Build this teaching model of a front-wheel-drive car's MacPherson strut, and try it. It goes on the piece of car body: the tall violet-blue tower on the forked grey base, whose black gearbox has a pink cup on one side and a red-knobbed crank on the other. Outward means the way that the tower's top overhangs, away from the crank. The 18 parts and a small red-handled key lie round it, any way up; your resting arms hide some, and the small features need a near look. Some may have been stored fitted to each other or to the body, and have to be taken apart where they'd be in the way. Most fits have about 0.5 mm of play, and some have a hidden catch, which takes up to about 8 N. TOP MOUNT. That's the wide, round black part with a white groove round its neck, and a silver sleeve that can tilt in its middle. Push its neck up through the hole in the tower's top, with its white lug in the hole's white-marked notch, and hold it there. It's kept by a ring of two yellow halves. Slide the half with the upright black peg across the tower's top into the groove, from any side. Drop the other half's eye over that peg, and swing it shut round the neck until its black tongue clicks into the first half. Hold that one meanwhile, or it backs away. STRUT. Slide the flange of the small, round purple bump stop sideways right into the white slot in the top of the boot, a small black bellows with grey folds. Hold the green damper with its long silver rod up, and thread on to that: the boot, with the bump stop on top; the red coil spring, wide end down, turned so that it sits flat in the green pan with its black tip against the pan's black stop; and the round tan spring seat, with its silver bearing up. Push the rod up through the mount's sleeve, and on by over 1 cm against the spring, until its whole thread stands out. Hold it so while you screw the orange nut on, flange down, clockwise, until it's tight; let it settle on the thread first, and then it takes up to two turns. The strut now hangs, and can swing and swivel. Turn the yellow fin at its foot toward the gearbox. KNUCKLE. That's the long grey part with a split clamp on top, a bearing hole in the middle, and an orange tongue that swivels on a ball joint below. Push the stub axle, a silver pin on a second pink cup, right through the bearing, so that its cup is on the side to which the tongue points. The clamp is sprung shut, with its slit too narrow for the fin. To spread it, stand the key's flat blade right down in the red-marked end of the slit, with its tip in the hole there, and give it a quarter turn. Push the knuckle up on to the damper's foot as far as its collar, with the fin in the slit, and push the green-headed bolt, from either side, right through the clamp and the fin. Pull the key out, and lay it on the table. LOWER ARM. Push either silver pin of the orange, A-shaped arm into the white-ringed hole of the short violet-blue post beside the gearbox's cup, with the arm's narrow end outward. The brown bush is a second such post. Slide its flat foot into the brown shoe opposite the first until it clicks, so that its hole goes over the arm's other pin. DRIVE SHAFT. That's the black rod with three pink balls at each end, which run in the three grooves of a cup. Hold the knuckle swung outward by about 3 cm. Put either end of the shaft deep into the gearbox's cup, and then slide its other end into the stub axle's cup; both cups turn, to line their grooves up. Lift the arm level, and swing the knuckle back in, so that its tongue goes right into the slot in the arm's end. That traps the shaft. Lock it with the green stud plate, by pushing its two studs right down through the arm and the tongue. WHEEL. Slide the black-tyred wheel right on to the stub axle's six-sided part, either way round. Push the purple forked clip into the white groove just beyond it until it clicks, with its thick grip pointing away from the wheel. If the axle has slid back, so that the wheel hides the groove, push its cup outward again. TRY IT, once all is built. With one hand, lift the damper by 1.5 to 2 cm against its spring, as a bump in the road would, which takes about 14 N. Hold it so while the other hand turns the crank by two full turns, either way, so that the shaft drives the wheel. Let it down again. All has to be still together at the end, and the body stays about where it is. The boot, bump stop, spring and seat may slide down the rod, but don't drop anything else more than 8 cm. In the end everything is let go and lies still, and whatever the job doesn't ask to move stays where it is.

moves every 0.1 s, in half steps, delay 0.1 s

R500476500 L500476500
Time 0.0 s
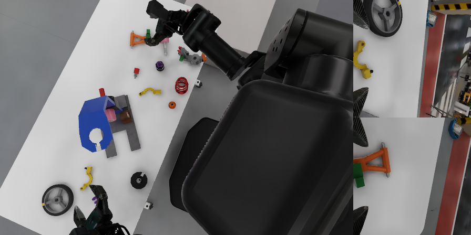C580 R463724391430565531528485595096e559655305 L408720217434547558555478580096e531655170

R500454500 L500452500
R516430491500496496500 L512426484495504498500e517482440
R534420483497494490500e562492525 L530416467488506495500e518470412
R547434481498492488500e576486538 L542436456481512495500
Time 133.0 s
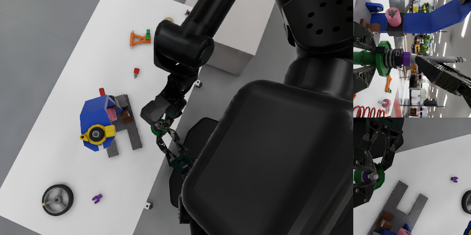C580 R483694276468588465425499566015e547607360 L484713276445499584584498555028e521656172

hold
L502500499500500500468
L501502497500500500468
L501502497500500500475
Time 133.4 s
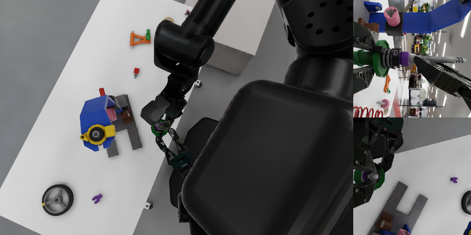C580 R483693276468588464425499566015e547607360 L484713277445499584584497555025e521656173

L502502499500500500475
L502502499500500500475
hold
hold
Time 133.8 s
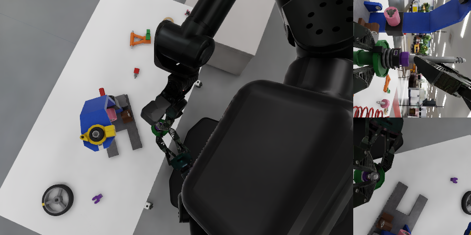C580 R483694276468588464425499566015e547607360 L484713277445499584584497555025e521656173

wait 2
R500500500500500500526
R500500500500500500526
R500500500500500500522
R499500498500500500509
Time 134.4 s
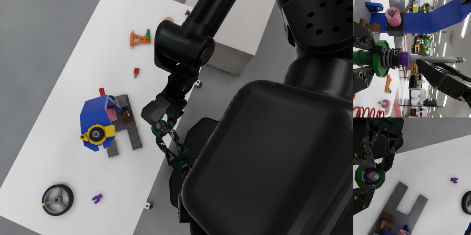C580 R483694276468588464425499566034e547607360 L484714277445499584584498555025e521656173

hold
hold
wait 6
R504486507
R510472513
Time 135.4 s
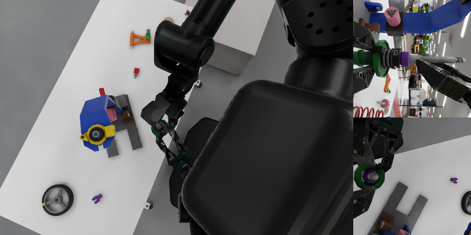C580 R483693276468588464425500566039e547606360 L484713277445499584584497555025e521656173

R514452522
R520440528
R524436551501488502500
R525440571504476503500
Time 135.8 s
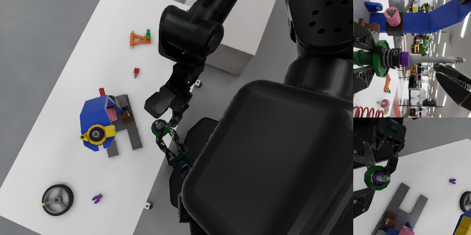C580 R488684280470588463423501564039e553600363 L484713277445499584584497555025e521656173

R520452581507476505505
R519462572505474504505
R521474555504478503500
R521486555505476502500
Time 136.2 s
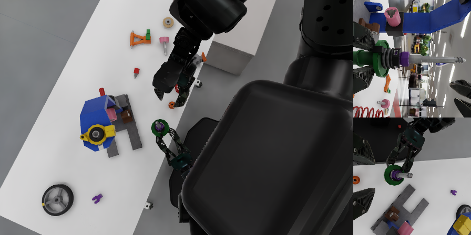C580 R492675294476588460412498547043e569588364 L484713277445499584584497555025e521656173

R523492554505468502500
R522504556505466502500
R522512552504466500500
R522520547504466500505
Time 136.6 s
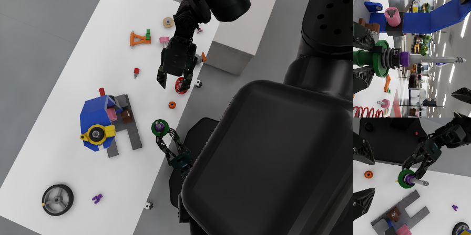C580 R496673304484589458403494524044e579585363 L484713277445499584584497555025e521656173

R518524545504466500505
R518528540506466499500
R515528540504464500500
R517526534504464500500
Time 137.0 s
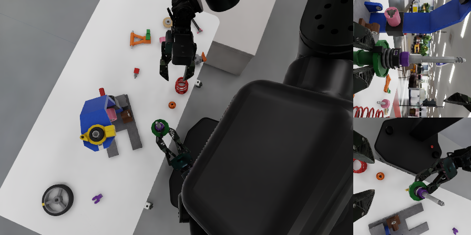C580 R499677313494591459400493497048e580585363 L484713277445499584584497555025e521656173

R515528540504464500500
R515528535504464500500
R515528540505464502500
R516526537505462502500
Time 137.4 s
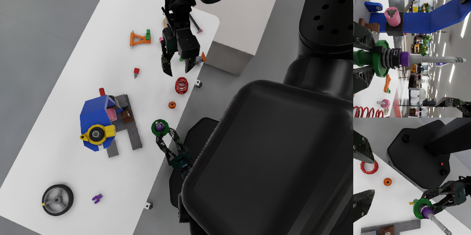C580 R502682320504592462405492470048e575587364 L484713277445499584584497555025e521656173

R515528540506464499500
R513528536504464500500
R513526536504464500500
R514526538505464502505
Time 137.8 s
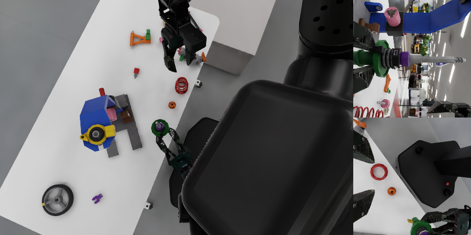C580 R504687327512594467415492448048e571590364 L484713277445499584584497555025e521656173

R512526539505462502505e474528498
R510526535505462502505e473530497
R511530528504464500500
R512532521504464500500
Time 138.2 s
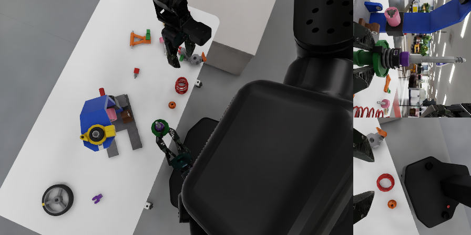C580 R507693335519595476435494424053e564595364 L484713277445499584584497555025e521656173

R504532516505464502500
R497536499505462502500
R491540484504462503500
R489540467503468501506
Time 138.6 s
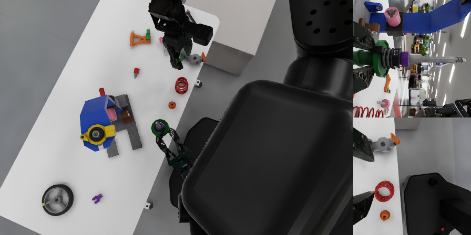C580 R508700338523596486458497409054e557600363 L484713277445499584584497555025e521656173

R491534464502476499506
R493528467502480499505
R495524475502484499500
R499516482502488499500
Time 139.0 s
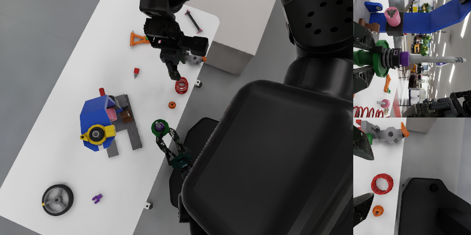C580 R505706331524597492473498404059e549605361 L484713277445499584584497555025e521656173

R499514487502490499500
R500512488502492499500
R500512488500492500500
R501512493502492499500
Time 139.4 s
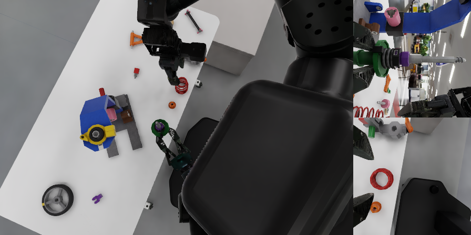C580 R504709328525597494479499402060e546607360 L484713277445499584584497555025e521656173

R501510490502492499500
R501510490502492499500
R502510492502494499500
R503506496
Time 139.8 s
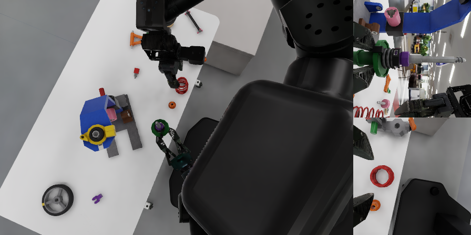C580 R503711326525597495483500401060e545609359 L484713277445499584584497555025e521656173

R503504501
R504502503
R504502503
R504502503
R504502503
hold
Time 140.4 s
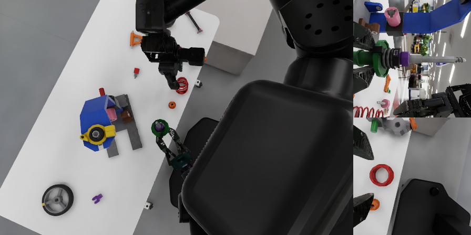C580 R503711326525597496484500401060e544609358 L484713277445499584584497555025e521656173

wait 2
R511500524500492500500
R518500545500482500500
R522496564500478500500
R519494567500476500500
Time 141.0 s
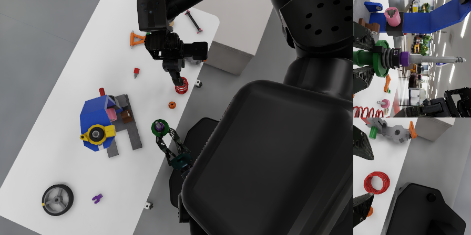C580 R507712332526597498494500400060e545609359 L484713277445499584584497555025e521656173

R516496557500480500500
R503496526500476500500
R498496505500470500500
R484498468498470501500
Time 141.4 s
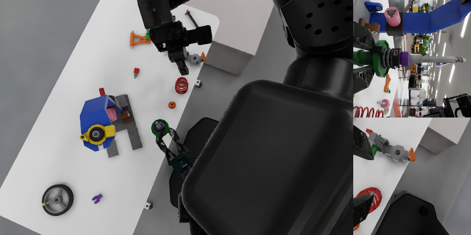C580 R510712341526596504512501401060e545607359 L484713277445499584584497555025e521656173

R479498450498478501500e462492494
R481498449497482499500e459488493
R483496469500484500500
R486496478501490502500
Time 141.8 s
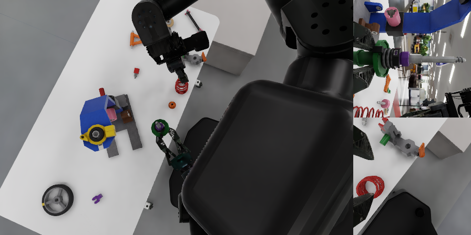C580 R507712333526596507528500404060e539607358 L484713277445499584584497555025e521656173

R491498480498492501500
R489498481498494501500e478484498
R491498480500494500500e474480498
R490496487500494500500
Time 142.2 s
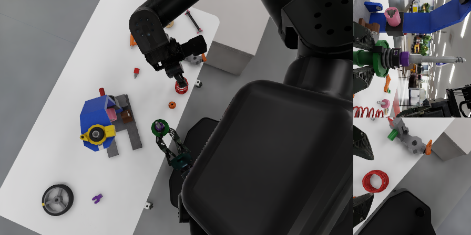C580 R506712329525596508533500405060e535607357 L484713277445499584584497555025e521656173

R490498487500494500500
R492498486500494500500
R494498485500494500500
R495498491e484482500
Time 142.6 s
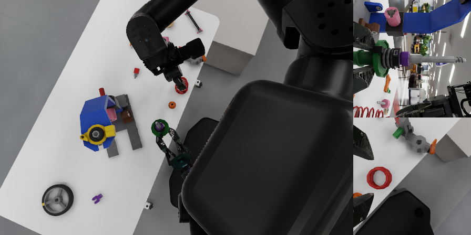C580 R504712327525596510536500407060e532606356 L484713277445499584584497555025e521656173

R497498495e487480501
R495496503
R496496500
hold
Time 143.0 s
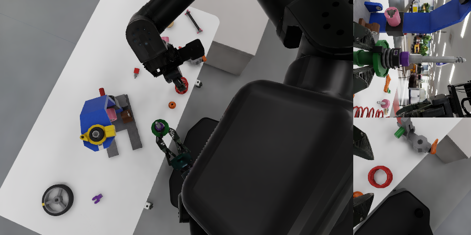C580 R504712326525596510537500407060e530604356 L484713277445499584584497555025e521656173

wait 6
R503516501
R506530499
R507522501
R507518501
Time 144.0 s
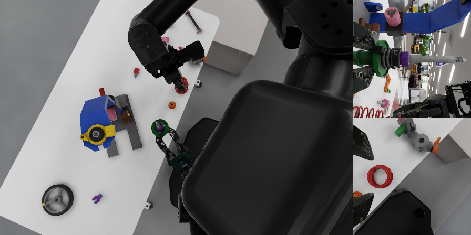C580 R504715326524596510538500407060e530605355 L484713277445499584584497555025e521656173

R504522503
R505522502e495496498
R505518502e493492499
R502514508
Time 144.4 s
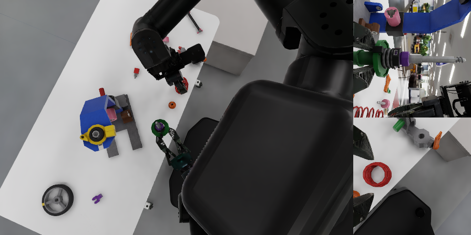C580 R505719325525596509537499407060e529606355 L484713277445499584584497555025e521656173

R502510503
R502512503
R506516503
R506514503
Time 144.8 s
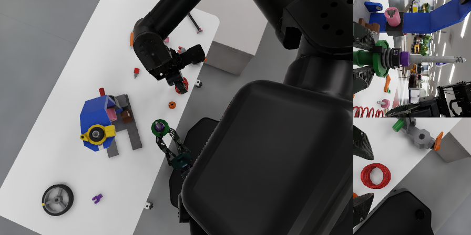C580 R505721326524597510537500407060e529606354 L484713277445499584584497555025e521656173

R504508503
hold
R501502502500500500460
R501502502500500500460
